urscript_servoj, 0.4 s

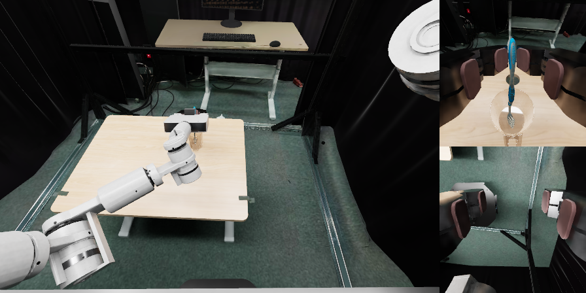R joints 7 106 -58 101 -120 -147 75, 253 -505 456, 0 2 -100, -3 -100 -2, 101. L joints -117 -102 147 -70 39 63 -70, 854 108 159, 88 -1 -47, -2 -100 -1, 19. Torso joints 200. Base. Camera 63 -2 795, 67 -1 -74, -1 -100 1
servoj([0.1220, 1.8586, -1.0153, 1.7699, -2.1004, -2.5614, 1.3008]) # right
rq_move(0) # right
servoj([-2.0502, -1.7771, 2.5674, -1.2264, 0.6731, 1.1066, -1.2135]) # left
rq_move(207) # left
set_torso([0.200])
set_base([0.000, 0.000, 0.0000])

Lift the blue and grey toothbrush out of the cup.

servoj([0.0378, 1.8639, -0.9337, 1.8766, -2.1310, -2.5287, 1.2548]) # right
servoj([-2.1060, -1.7935, 2.5541, -1.3075, 0.5990, 1.2050, -1.1168]) # left
set_base([0.000, 0.000, 0.0002])
